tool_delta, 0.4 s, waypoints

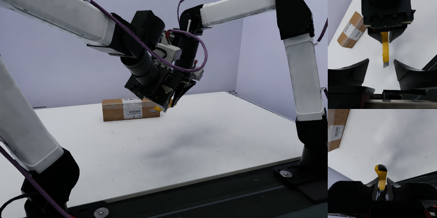R 20 218 676, -20 98 9, 85 21 -48, 24. L -27 194 618, 30 59 75, 81 26 -52, 81. Camera 355, 0 34 94, 100 0 0

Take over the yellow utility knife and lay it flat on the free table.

R504495485505504504476 L505502511499504501489
